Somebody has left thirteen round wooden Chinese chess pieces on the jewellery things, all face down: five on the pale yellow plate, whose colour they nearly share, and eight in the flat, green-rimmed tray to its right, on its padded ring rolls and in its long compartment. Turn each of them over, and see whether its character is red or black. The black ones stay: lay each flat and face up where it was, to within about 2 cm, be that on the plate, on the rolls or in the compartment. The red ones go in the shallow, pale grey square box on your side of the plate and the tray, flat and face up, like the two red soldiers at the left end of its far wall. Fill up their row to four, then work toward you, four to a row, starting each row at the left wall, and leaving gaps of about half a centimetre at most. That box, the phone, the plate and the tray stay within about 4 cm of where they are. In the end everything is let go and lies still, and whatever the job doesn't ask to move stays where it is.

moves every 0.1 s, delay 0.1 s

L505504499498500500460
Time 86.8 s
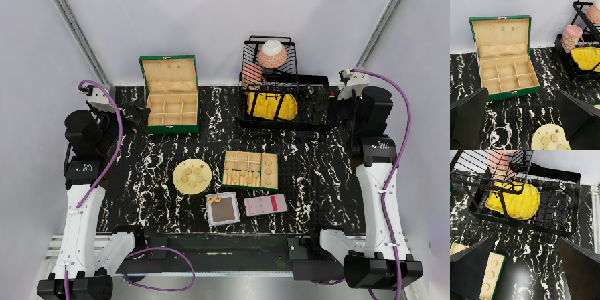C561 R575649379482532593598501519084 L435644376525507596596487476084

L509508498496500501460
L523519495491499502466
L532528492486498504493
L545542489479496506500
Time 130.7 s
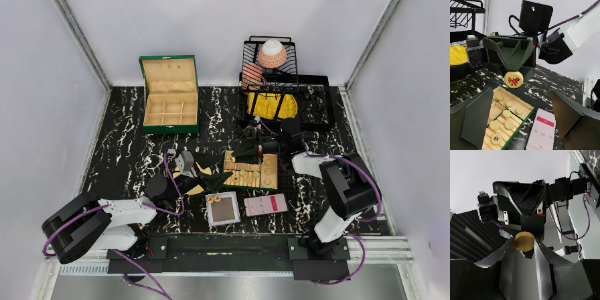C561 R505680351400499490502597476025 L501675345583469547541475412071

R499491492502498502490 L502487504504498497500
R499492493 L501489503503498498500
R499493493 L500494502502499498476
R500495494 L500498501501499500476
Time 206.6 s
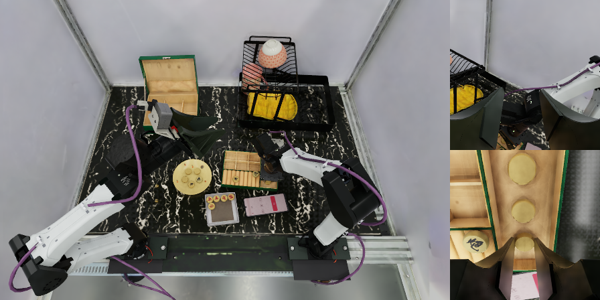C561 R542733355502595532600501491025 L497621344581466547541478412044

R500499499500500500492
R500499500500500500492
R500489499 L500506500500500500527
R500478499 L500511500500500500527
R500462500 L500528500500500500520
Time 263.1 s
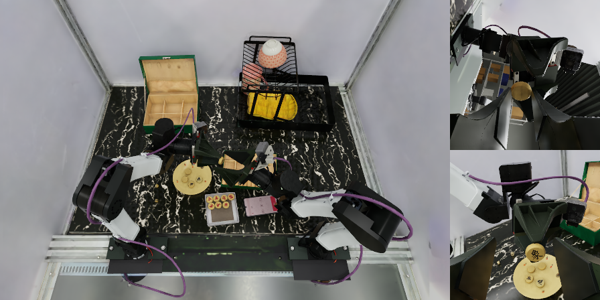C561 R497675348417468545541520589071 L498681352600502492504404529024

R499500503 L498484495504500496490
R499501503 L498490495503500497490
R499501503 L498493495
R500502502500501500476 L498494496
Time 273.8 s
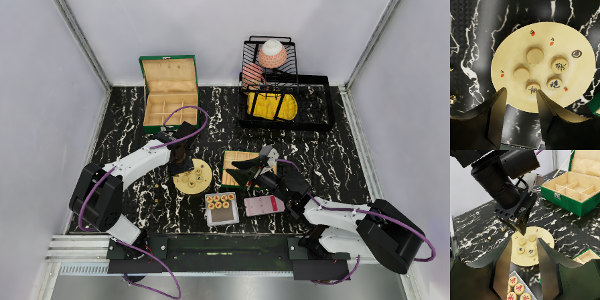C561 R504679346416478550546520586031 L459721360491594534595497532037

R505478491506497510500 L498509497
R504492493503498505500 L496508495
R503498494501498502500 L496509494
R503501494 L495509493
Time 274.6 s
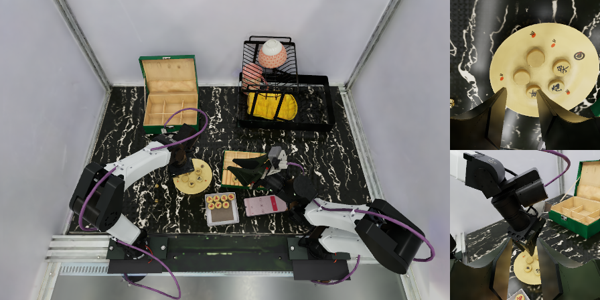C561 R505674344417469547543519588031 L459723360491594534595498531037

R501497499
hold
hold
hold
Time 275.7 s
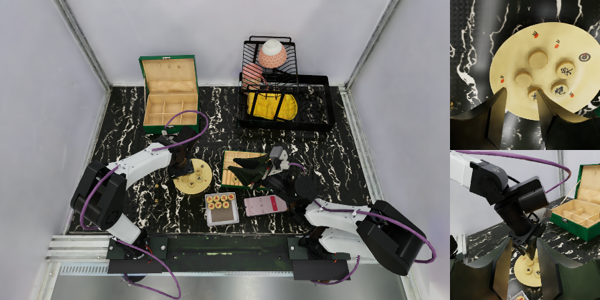C561 R506673344417468546542519589031 L458727359490594533595499531037

L503514503
L503508504
L503505504
L503502504
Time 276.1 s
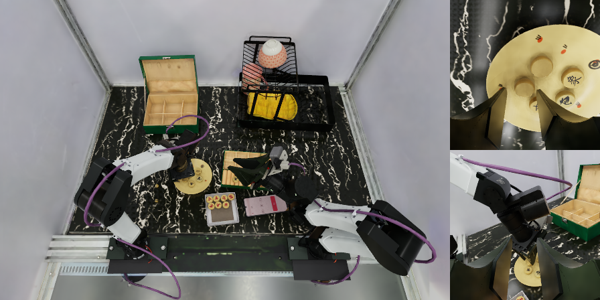C561 R506673344417468546542519589031 L458731359491594533595498531037

L502502502
hold
hold
hold
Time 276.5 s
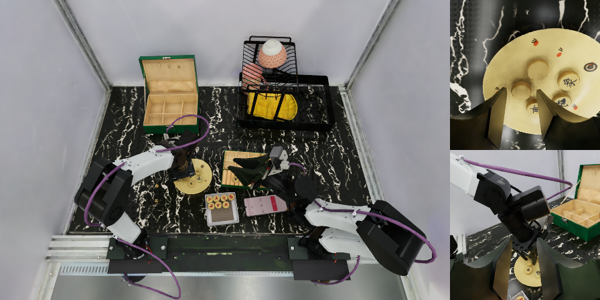C561 R506673344417468546542519589031 L459731360491594534595498531037

hold
L500501499500499500479
L500501499500499500479
L500500499500499500485
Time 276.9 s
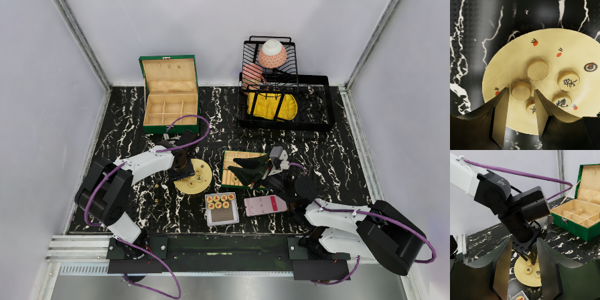C561 R506673344417468546542519589031 L459732360491594534595498531024

L500499500500499500492
L500499500500499500492
L500499500500499500492
L500491500
L500483500
L500471500
L500459501
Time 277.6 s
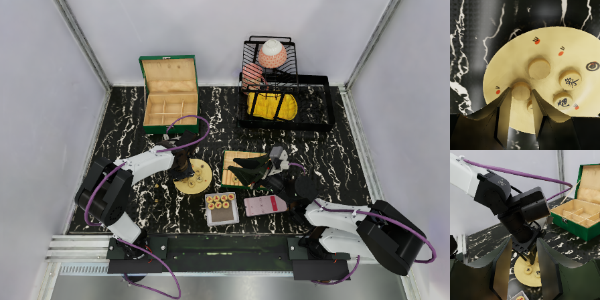C561 R506673344417468546542519589031 L458731358490594532595500531024

L504456504502501495490
L507458503502502490490
R500500500500500500540 L514459499498505478490
R500500500500500500540 L521458497495508468490
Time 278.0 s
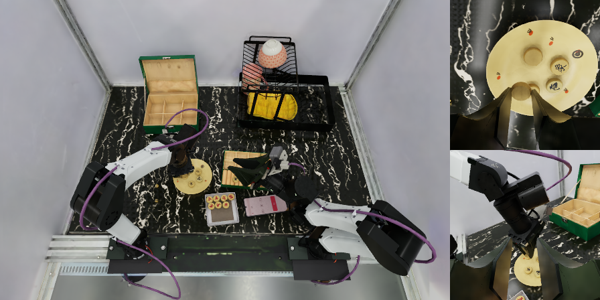C561 R506673344417468546542519589037 L460723359495594533595495530024

R500500500500500500529 L529447498493511454490
L539438497493515444490
L547430494493518436490
L552426491494520432490
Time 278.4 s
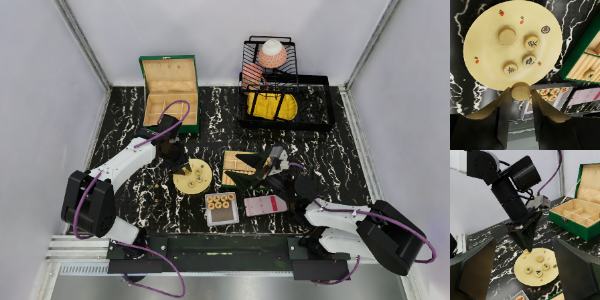C561 R506673344417468546542519589071 L467712358538590522586457529024

L554421491495521429490
L553417493497521427490
R499500500 L548420493497520429490
R498500501 L542425491495518432490
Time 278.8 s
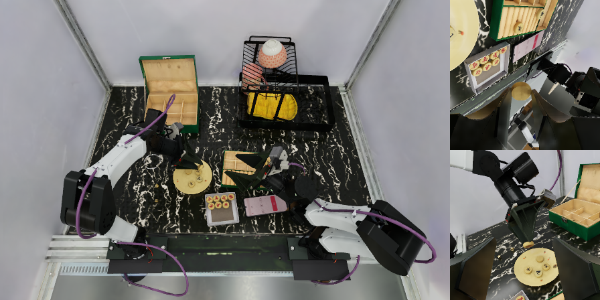C561 R506673344417468546542519589071 L482696356585552507549416524024

R490501505 L536434489496515443490
R483501508 L534437488499514452490
R477497512 L533444486503513463490
R474484512504500505500 L532452481504512471490
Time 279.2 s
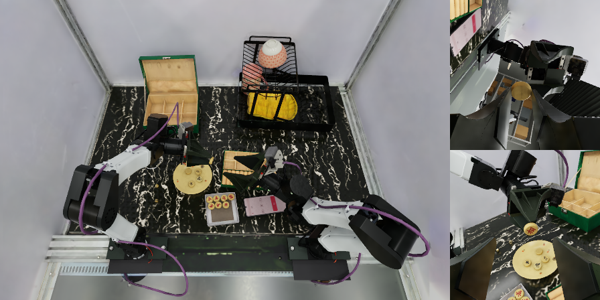C561 R502682345415477547543522588071 L490688357598517502516406530024

R480471511507501508500 L525459478504511478490
R487467509508502509500 L519464478505509483490
R494469505508502508500 L510468483507507487490
R496470504508502508500 L501475491507504491490
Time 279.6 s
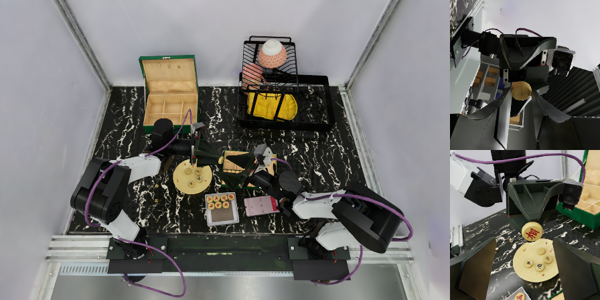C561 R498682348415476547542522588071 L498682352600502495504405531024

R497473503507502507500 L497483497507502494490
R497474503507502506500 L497491497505502497490
R497475503506502506500 L497495498504502498490
R497475503506502506500 L497496498504502499490
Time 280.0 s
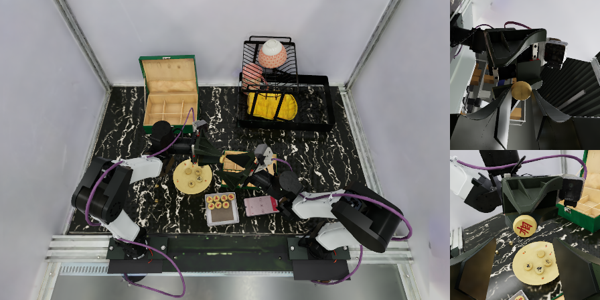C561 R498681348415475547542522588071 L498678352600499494501404529024

R497477502506501506476 L497497498503501499490
R499484502504501504476 L498498500
R500492501502501502483 L498498501
L499499501
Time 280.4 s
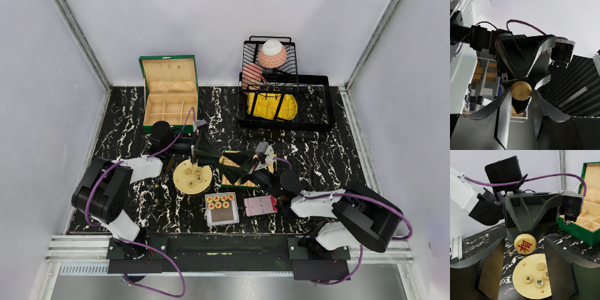C561 R497674349417468546542519589048 L498677351600498492500404526024

L499499502
L499499502
L499499501
hold
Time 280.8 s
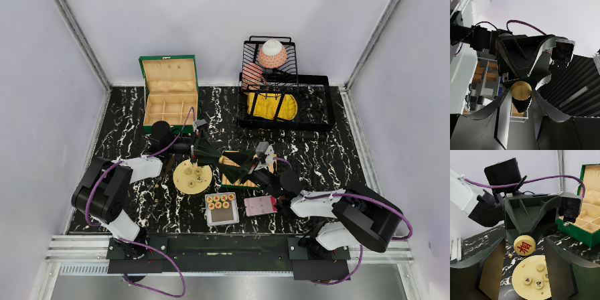C561 R497674349418468547543519588048 L498677351600498492500404526024

hold
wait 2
R500501500500499500468
R500501500500499500468
R500501500500499500477
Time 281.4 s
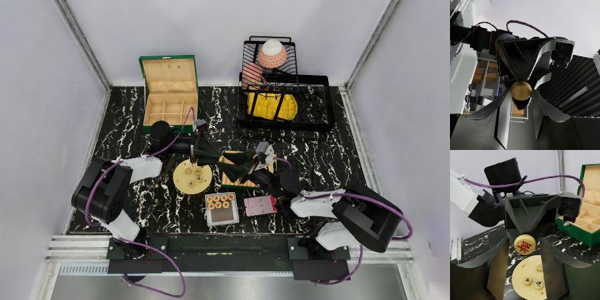C561 R497674349418468547543519588031 L498677351600498492500404526024

R500501499499499500492
R500501499500499500492
R500501500500500500492
L500499500500500500521
L500499500500500500521
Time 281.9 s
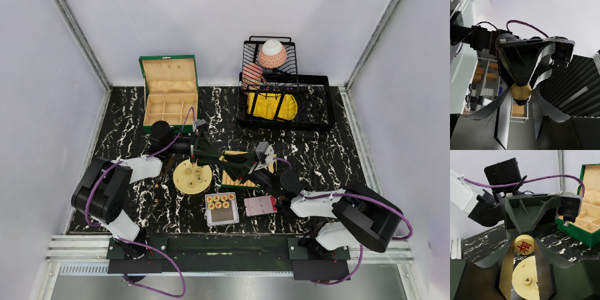C561 R497674349418468547543519588025 L498677351600498492500403526026

L500500500500500500518
hold
hold
hold
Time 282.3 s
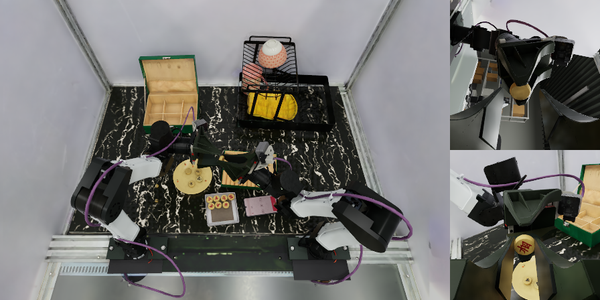C561 R497675349418468547543519588025 L498677351600498492500403526044

hold
R502500498 L493501504
R505500497 L486502507
R509501495500499499490 L475504512501501501500
R512502492500499497490 L468505514
R512512487502497488490 L471512512507505508500
R511527484502495478490 L477518510512508514500
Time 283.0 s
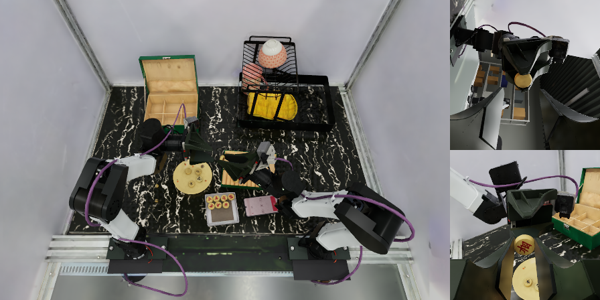C561 R498671347418466545542517589025 L488678356600500495501403524044

R507552479504492461490 L480529507521513525493
R505573475505490447490 L476541501529516535493
R504589471507489436490 L466555500537520547494
R504593469508488431490 L457569501545523560500
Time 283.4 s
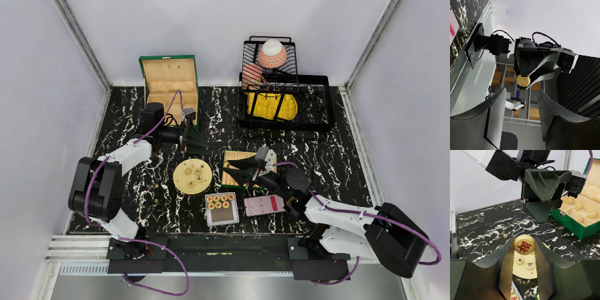C561 R501680342408491539539495592024 L488680363599509495510401510038

R506594466509486428490 L449581498552528571500
R513596466510486426490 L440588494557533581500
R521591473510489431490 L433590490558537587500
R527584478511491436490 L429589491556539589500
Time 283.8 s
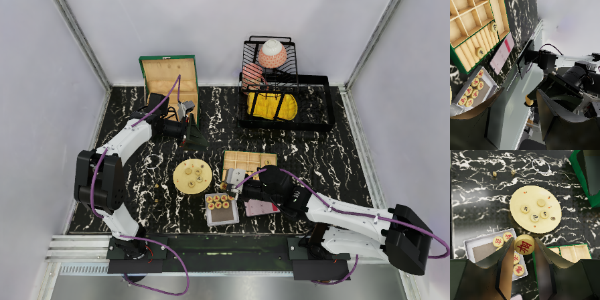C561 R496700331414544525512469594024 L483694369586551505550417476037

R529570488508495448490 L435578493547536579500
R527555496506497459490 L444557502539528563500
R522540504503500471490 L457541510528517542500
R516531506501501479490 L471533516522509527500
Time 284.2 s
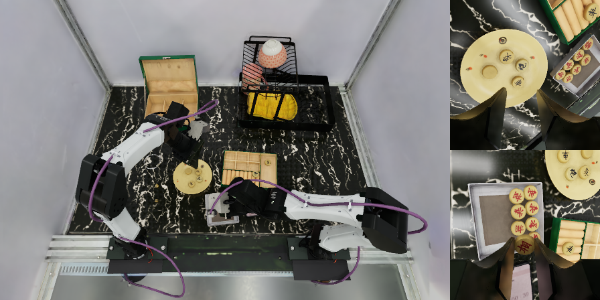C561 R501720328439576523491464593024 L469715363538592512571479433037

R511518503501501487490 L486528518515505515500
R508510502501500492490 L496525515511502507500
R507503501501500495490 L503514513508502503500
R506500500501500496490 L506509511505501501500
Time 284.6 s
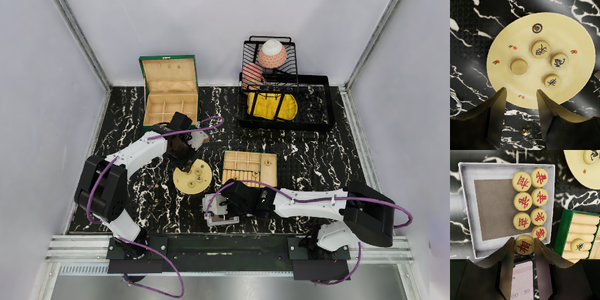C561 R502724329445580523489465593024 L464723365527594520571495429037

R506500500501500496490 L507505508504501500500
R506501500501500496490 L507505506
R506501500500500496490 L507505504
R505501499500500497490 L506505502
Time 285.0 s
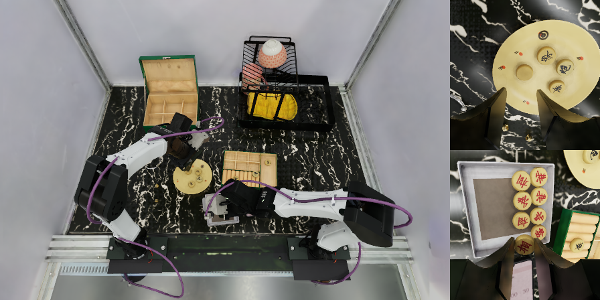C561 R503724329446581524488465593024 L464723367527593523571497429037

R504501499 L505505501
R503501499 L503505500
L501505500
L500503499
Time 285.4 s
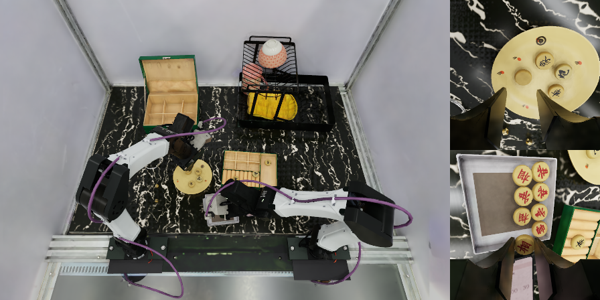C561 R504724329448582524488465593024 L466724368527593524570498428037

hold
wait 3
R499502500500500499490 L500503499
R498505501 L501507499
R498511503499501496490 L501513499
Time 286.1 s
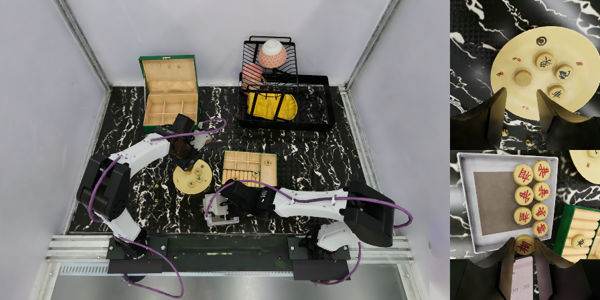C561 R504725328448582524487465593024 L465725367527593523570498428037

R498517505498502494490 L502518500
R498517506498502494490 L502518501
R499515505498502495490 L502516502
R500510505498502497490 L502510504
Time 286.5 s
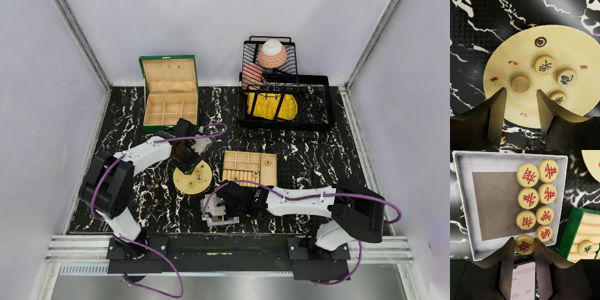C561 R504730329454586522485468594025 L465731366526594522569497428037

R500507505499502498490 L502506505
R500505505 L502503504
R500504503 L501502503
R500503503 L501502501
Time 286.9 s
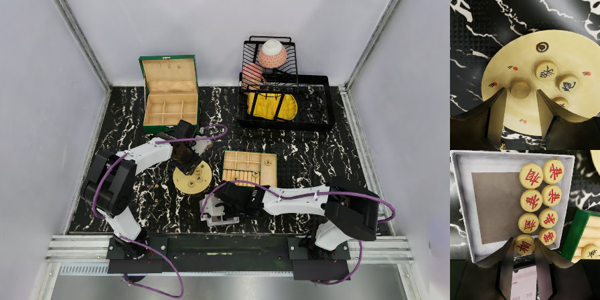C561 R503731329455587522485469594025 L466732367527593523569498428037

R500502504
R500502504
R501502504
R500502503
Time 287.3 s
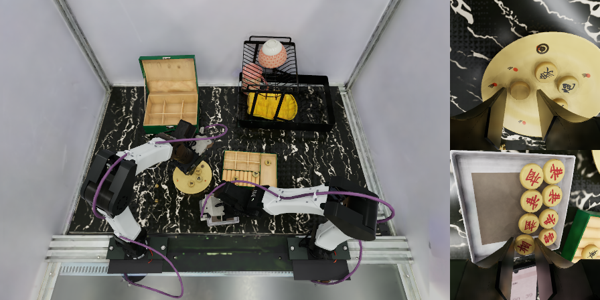C561 R503731329456587522485469594025 L466732367527593524569498428037

R501501503
R500500502
hold
hold
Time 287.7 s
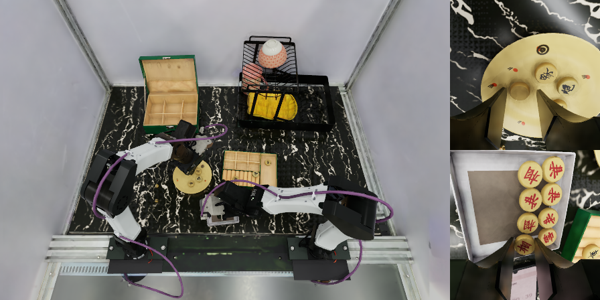C561 R504732330456587522485469594025 L466732367527593524570498428037

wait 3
R498499500
R497499500
R496500500
R495500500
R497501499
R498501498
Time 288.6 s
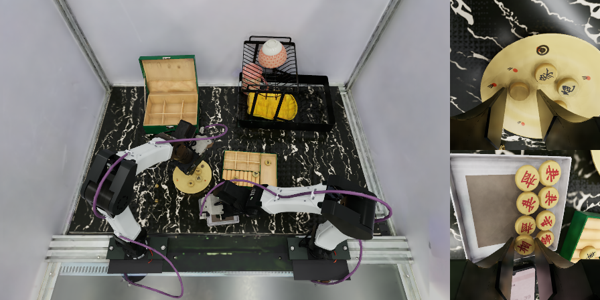C561 R502731330456587522486469594025 L466732367527593524570498428037

hold
hold
R500500499499500500514 L499501499499500500479
R500500499499500500508 L499500499499500500479
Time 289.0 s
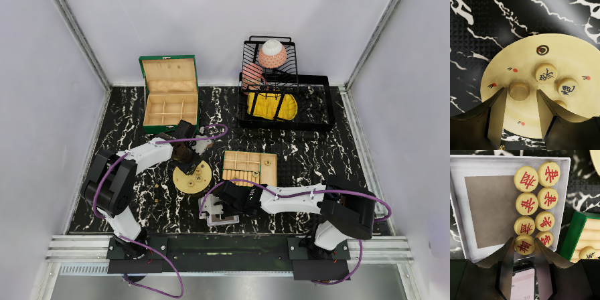C561 R502731330456587522486469594025 L466732367527593524570498428031

R500500499499500500506 L499500500499500500485
R500501498 L500498500500500500492
R500501498 L500498500500501500492
R501501498 L500498500500501500492
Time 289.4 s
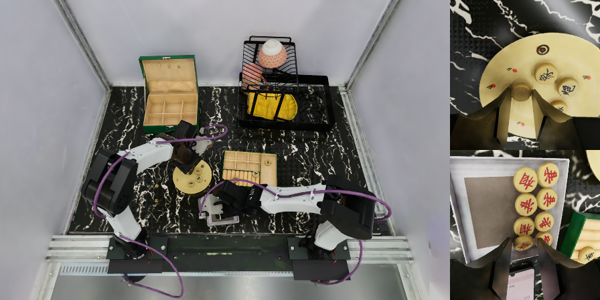C561 R502731330456587522486469594032 L466733367527594523570498428025

L500498500
R501501500 L500490500
R501501502 L500482500
R502501504 L500470500
R501501505 L502458503
R501500506 L507454506501499495490
R501500506 L509455505500498491490
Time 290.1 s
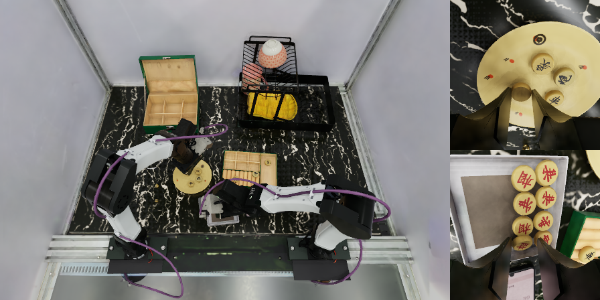C561 R503731332456587523488469594032 L465728366525595518570496429025

R500500503 L515453498491494482490
L519451493483491474490
L527441490473486463490
L534437484466484456490
